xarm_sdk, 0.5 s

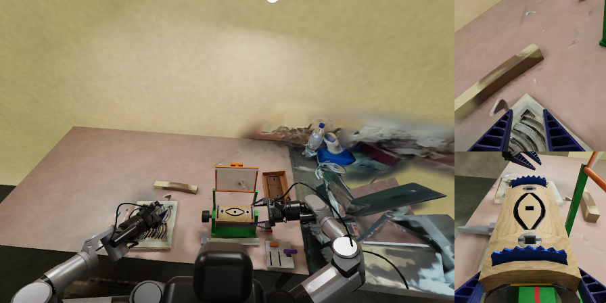R 400 -155 147, 2 96 -26, 100 0 9, 84. L 426 272 140, 79 -44 -43, -59 -73 -33, 33. Camera -91 -22 1077, 70 -1 -71, 2 -100 3
right.set_servo_cartesian([400.0, -154.9, 147.5, 160.8, -73.7, 108.6])
right.set_gripper_position(692)
left.set_servo_cartesian([425.9, 272.4, 139.5, -142.3, -57.1, -72.1])
left.set_gripper_position(272)

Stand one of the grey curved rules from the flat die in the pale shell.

right.set_servo_cartesian([399.9, -154.7, 147.4, 160.7, -73.8, 108.7])
right.set_gripper_position(494)
left.set_servo_cartesian([407.6, 318.2, 132.2, -158.8, -51.0, -41.1])
left.set_gripper_position(150)
